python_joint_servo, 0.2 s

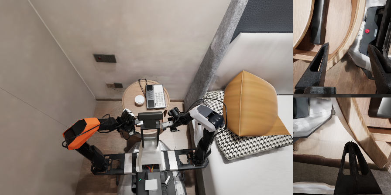R joints 35 96 -31 -3 9 -64, 205 -148 113, 7 38 -92, 98 14 13, 0. L joints -54 86 -44 11 -6 29, 174 79 210, 8 -53 -84, -99 -15 0, 55. Camera -99 28 1119, 50 -3 -87, -6 -100 0
right.servo_j([0.613, 1.684, -0.549, -0.045, 0.159, -1.125])
right.gripper.move(0.000)
left.servo_j([-0.938, 1.494, -0.768, 0.195, -0.097, 0.505])
left.gripper.move(0.055)

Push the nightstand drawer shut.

right.servo_j([0.559, 1.727, -0.652, -0.007, 0.189, -1.172])
left.servo_j([-0.882, 1.407, -0.734, 0.255, -0.110, 0.510])
left.gripper.move(0.056)
